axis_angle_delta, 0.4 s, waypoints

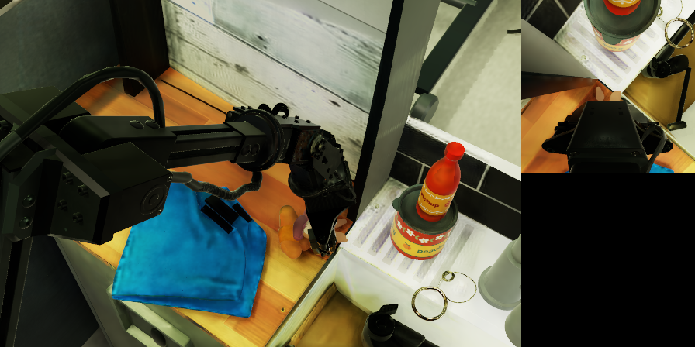R 372 -85 18, 14 -18 -97, -80 -60 -1, 30. Camera 21 -220 620, 50 31 -81, 52 -85 0

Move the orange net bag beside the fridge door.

position: 0.1 -0.3 1.6; rotation: -0.59 0.33 0.74 0.6; gripper: 0.0
